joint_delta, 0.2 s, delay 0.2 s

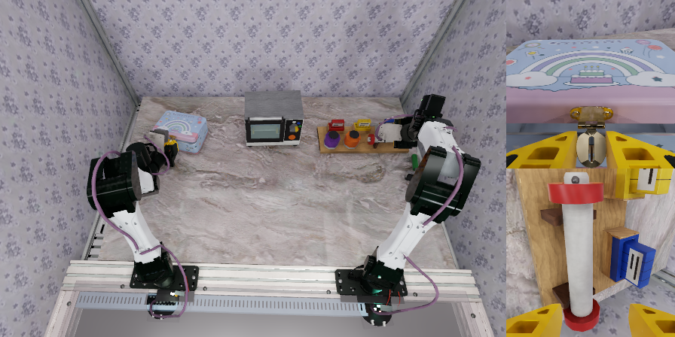R joints -21 112 86 -31 -11 -108, 475 -453 107, 57 -2 -82, 82 2 57, 42. L joints 16 110 37 55 30 8, 452 352 78, 93 -24 -27, -25 -97 1, 17. Camera -167 13 906, 53 4 -85, 3 -100 -2

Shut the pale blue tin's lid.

R500500500500500500501 L511552466631507478486
